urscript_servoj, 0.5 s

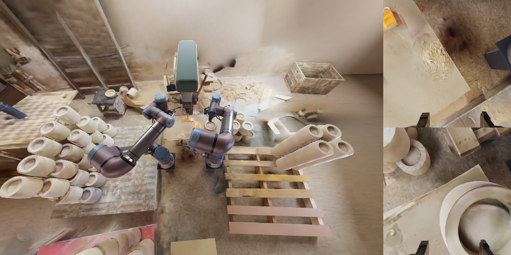R joints 71 -104 127 -113 -90 -78, 383 -224 487, 0 0 -100, -86 50 0, 61. L joints 55 -126 123 -86 -90 -96, 274 201 596, 0 0 -100, -88 48 0, 61. Camera -340 -8 1534, 51 -1 -86, -1 -100 0
servoj([1.2349, -1.8077, 2.2175, -1.9757, -1.5788, -1.3694]) # right
rq_move(79) # right
servoj([0.9581, -2.2024, 2.1399, -1.5052, -1.5756, -1.6752]) # left
rq_move(79) # left

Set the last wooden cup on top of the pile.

servoj([1.2224, -1.7994, 2.2421, -2.0087, -1.5787, -1.3818]) # right
rq_move(80) # left
